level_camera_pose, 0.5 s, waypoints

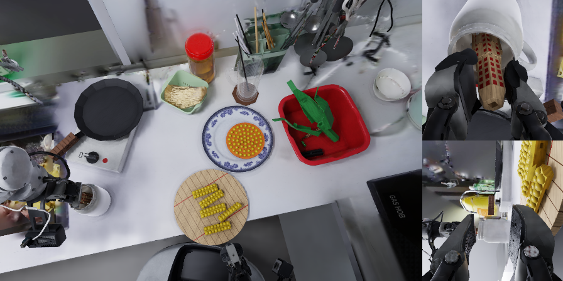R 49 775 -23, -36 -1 93, 3 100 2, 30. L -345 706 97, 10 99 -5, -99 10 -4, 22. Camera 841, 0 95 33, 100 0 0
R512694244464499593503600502030 L414677274510599495401510496022

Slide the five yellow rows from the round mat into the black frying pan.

R511709241463500593499600500030 L414677274510599494401510496000
